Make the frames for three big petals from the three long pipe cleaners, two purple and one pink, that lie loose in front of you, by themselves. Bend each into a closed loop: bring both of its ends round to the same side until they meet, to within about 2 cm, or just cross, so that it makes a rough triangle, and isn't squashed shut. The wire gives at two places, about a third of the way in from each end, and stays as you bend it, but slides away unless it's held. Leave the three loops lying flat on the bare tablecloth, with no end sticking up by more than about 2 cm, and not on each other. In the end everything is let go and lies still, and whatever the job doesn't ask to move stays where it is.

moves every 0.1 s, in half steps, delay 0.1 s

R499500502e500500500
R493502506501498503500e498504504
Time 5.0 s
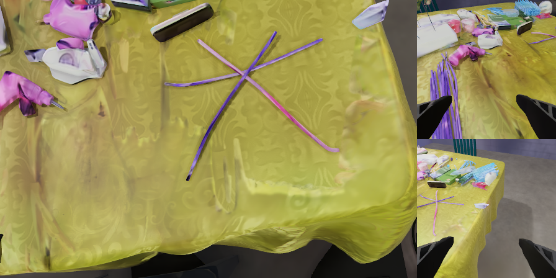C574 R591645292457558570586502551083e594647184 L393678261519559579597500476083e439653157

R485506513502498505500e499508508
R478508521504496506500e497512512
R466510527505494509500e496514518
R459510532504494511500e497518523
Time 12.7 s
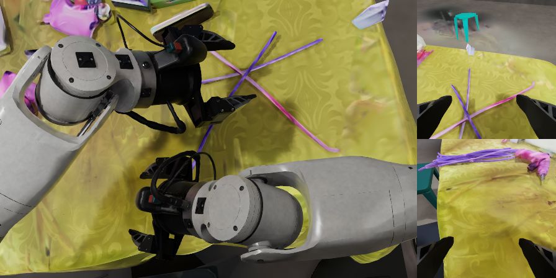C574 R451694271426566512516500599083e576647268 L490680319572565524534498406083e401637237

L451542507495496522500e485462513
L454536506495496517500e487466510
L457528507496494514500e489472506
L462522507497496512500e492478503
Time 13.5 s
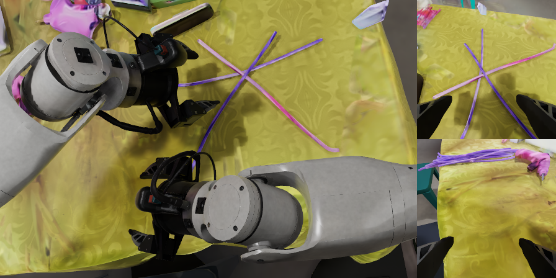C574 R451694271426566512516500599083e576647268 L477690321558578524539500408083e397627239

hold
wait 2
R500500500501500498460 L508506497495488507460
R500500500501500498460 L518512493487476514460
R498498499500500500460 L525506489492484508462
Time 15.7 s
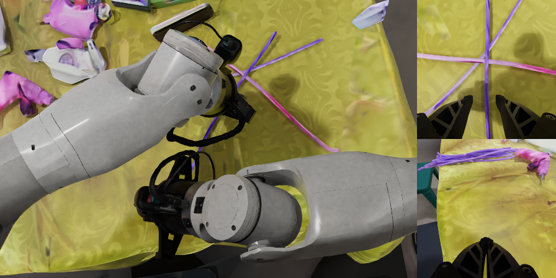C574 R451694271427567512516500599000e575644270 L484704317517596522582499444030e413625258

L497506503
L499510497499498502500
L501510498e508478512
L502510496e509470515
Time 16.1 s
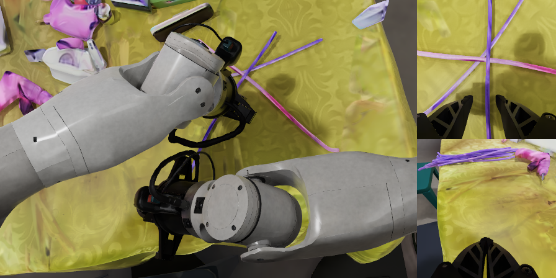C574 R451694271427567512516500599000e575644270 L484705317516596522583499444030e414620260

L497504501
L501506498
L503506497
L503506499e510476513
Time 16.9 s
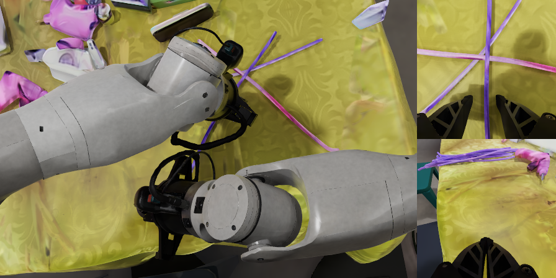C574 R451694271427567512516500599000e575643271 L484707317515596522583500445030e416613263

L502508496e509486509
L500510496e509482509
L498512495
L496512494
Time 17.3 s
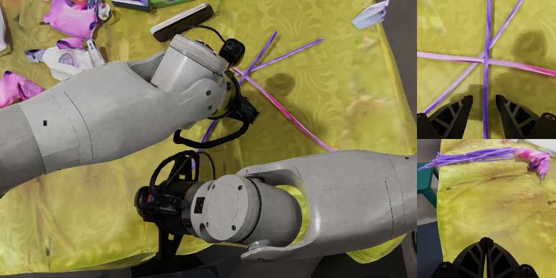C574 R451694271427567512516500599000e575643271 L485707318515596523583500445030e417611264

L495512491
L495512491
L495512491
L495512491
L495512491
L495512491
L495512491
L495504491498500504487
L495498491498500504487
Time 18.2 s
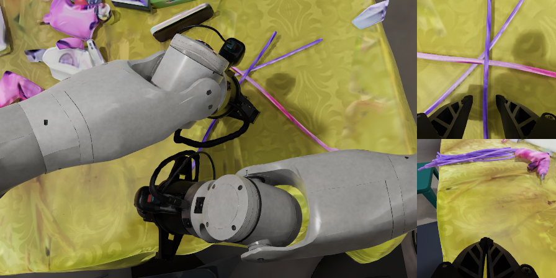C574 R451694271427567512516500599000e575643272 L485707318515596523583500445024e417611264

L494498493497500501476
L497500497498500499482
hold
hold
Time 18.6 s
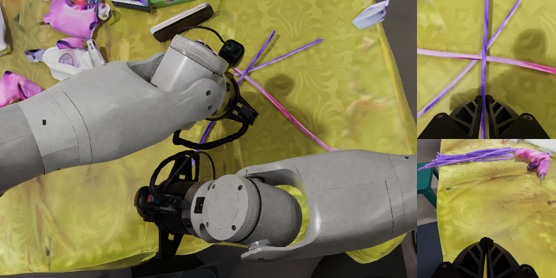C574 R451694271427567512516500599000e575643272 L484707317515597522583500445003e416611264

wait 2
R498500499 L492494494500496500498
R496498498 L481488489500494500498
R495498498 L478482490500492500498e484474493
R496498498 L484484493500492500498e489474495
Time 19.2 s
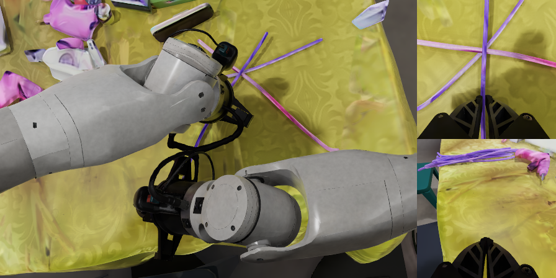C574 R450694271427567512516500599000e574643272 L481705315514597522586499448003e414609263

R496500498 L480488491502492501498
R496500500 L477492488500492500498
R496500500 L475492487500492500498
R496500500 L479492488500492500498
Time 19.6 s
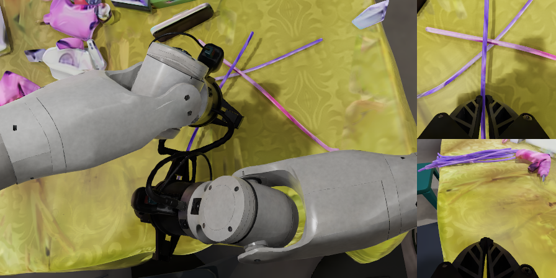C574 R450694271427567512516500599000e574643272 L476703314512597523588500453003e411606260

R495500498 L479494488500490500498
R495500498 L477492488500490500498
R495500498 L475494487500490500498
R496500500 L479494488500492500498
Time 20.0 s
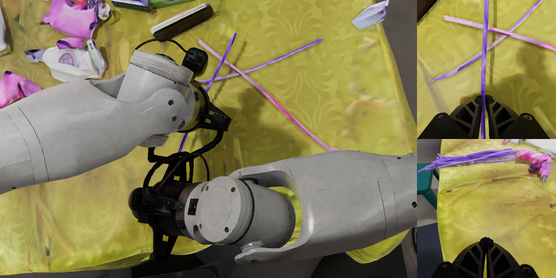C574 R448694271427567512516500599000e573644272 L471701311511597524592500460003e407605257

R494500499 L479496488500492500498
R495502498 L475496487500490500498
R495502498 L473496486500490500498
R496502498 L479496488500490500498
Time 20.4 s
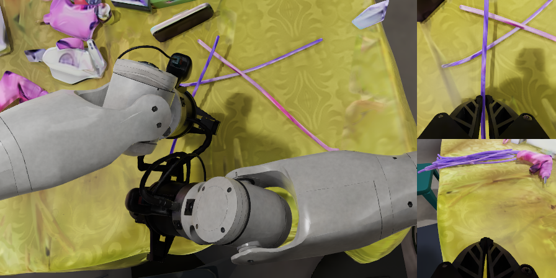C574 R447694271427567512516500599000e572644272 L466701309509596525594500466003e403604254

R495502498 L479496488500490500498
R495504498e492496508 L475496487500490500498
R493504497e490496507 L473498486500490500498
R494502499 L477498488500492500498
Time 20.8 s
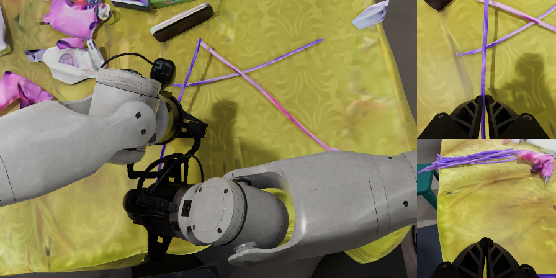C574 R446694271427567512516500599000e570644273 L461700307507596525596500473003e400604251

R494502499 L477498488500492500498
R494504499 L477498488500490500498
R493504497 L476500485498490499498
R495504498 L477500488498492499498
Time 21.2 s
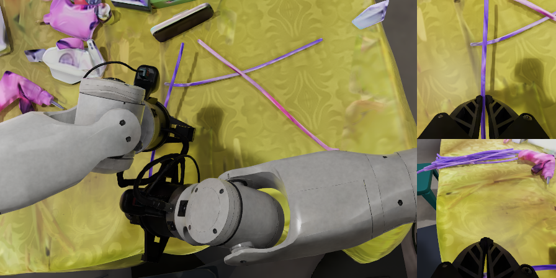C574 R445695271427567512516500599000e569644273 L457700304506597525598500479003e397604247

R495506498 L476502489499490502498
R493510497 L477502488499490502498
R493510497 L476502485500490500498
R495510498 L477502488500490500498
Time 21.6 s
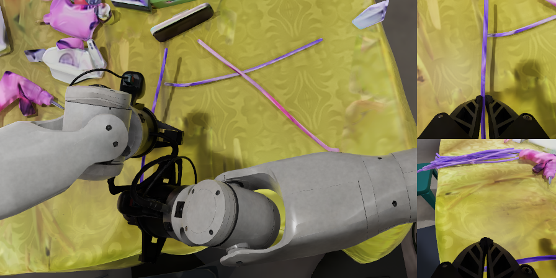C574 R444696270427567512516500599000e568644273 L451700302504597526599500486003e394604244

R497506497 L488502493
R495510496 L492506494500496500498
R495516496 L488510493
R497520497 L486514492500496500498
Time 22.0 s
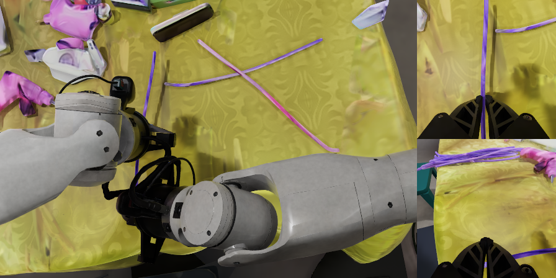C574 R443698270427567512516500599000e567645273 L449701301503597526599500489003e393604242

R497518497 L490512493500494500498
R495516496 L492510494
R495514496 L492508494
R497508497 L495506496500498500498
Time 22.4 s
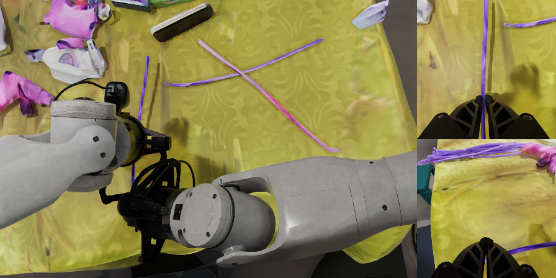C574 R443702270427567512516500599000e566646272 L447703300502597526600500491003e392604240

R499508497 L499506497
R499510497 L499508497
R499512497 L499508497
R499508497 L499508497
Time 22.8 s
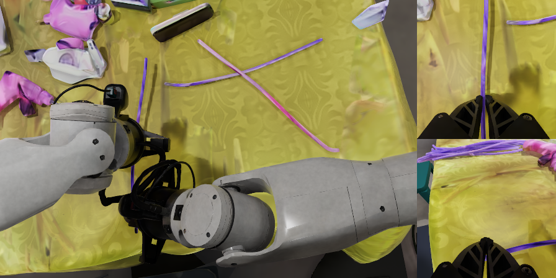C574 R443703270427567512516500599000e566646272 L446704299502597526600500492003e392605240

R499508497 L500508500
R499508497 L500508500
R499508497 L500506500
R499506497 L501506498
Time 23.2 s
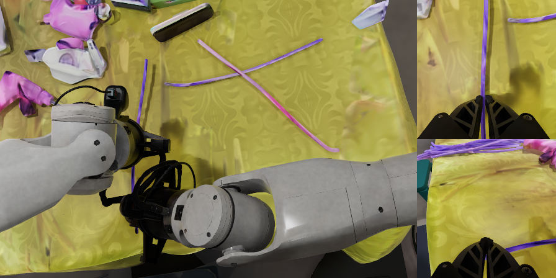C574 R443705270427567512516500599000e566647272 L446705299502597526600500492003e392605240

R500506496 L501506498
R498506495 L501506498
R497506497 L500504500
R499506497 L500504500
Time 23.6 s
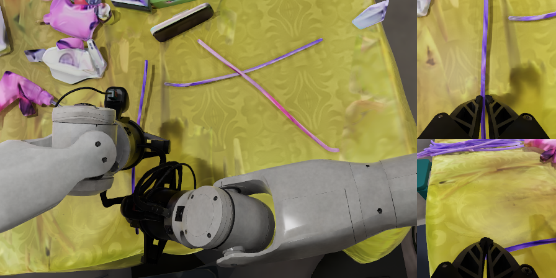C574 R443706270427567512516500599000e566647271 L446706299502597526600500492003e392606240

R499506497 L500506500
R499506497 L501506498
R499506497 L501506498
R499506497 L500506500
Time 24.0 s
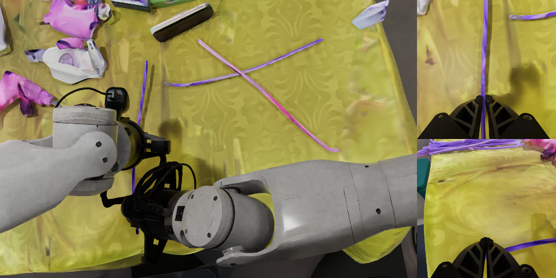C574 R443707270427567512516500599000e565647271 L446706299502596526600500492003e392606240

R500506496 L500506500
R499504497 L500504500500498500520
R499502497 L501502498500498500520
R500502496 L501500498498500499514
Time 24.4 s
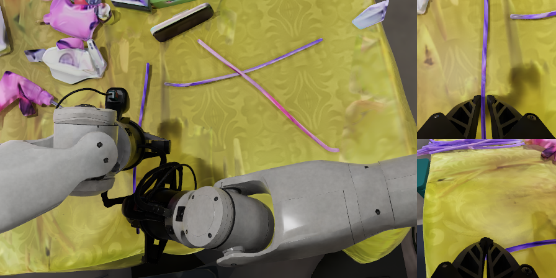C574 R442707270427567512516500599000e565647271 L446707299502596526600500493020e392606241

R500502496
R499502497
hold
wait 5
R503504499 L500502500500500500478
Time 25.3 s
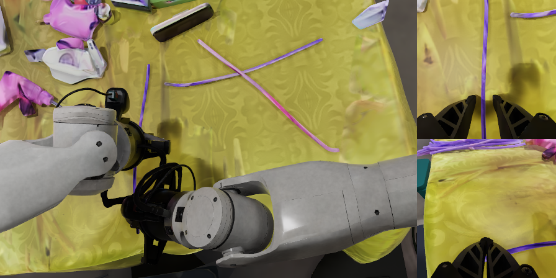C574 R442707270426567512516500599000e565647271 L446707299502597526600500493022e392606241

R503506499 L500502500500500500478
R513506499 L500502500500500500492
R525506502
R533504504
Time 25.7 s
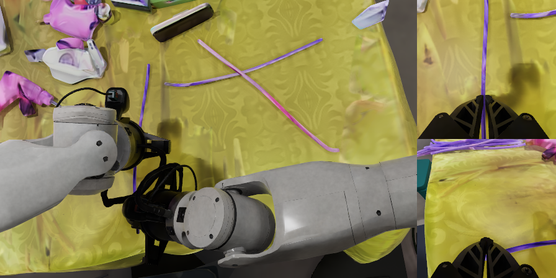C574 R444707270426566512516500599000e567647271 L446707299502597526600500493002e392606241

R533504504
R534506508
R534506513
R533506515
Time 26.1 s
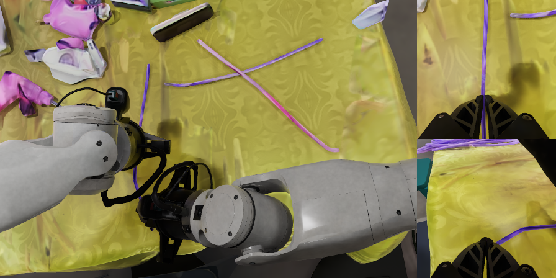C574 R449707271426566511516501599000e572645271 L446707299502597526600500493002e392606241

R532506516
R530506520
R529506524
R527506527
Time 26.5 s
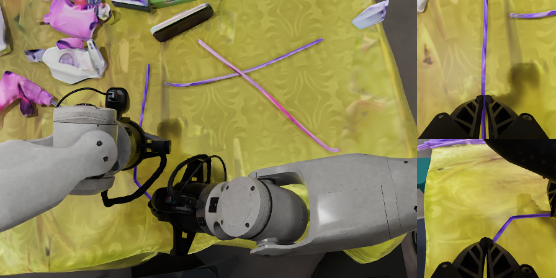C574 R454707273426566511515501599000e576643271 L446707299502597526600500493002e392606241

R526506529
R526506531
R524506535
R523506537
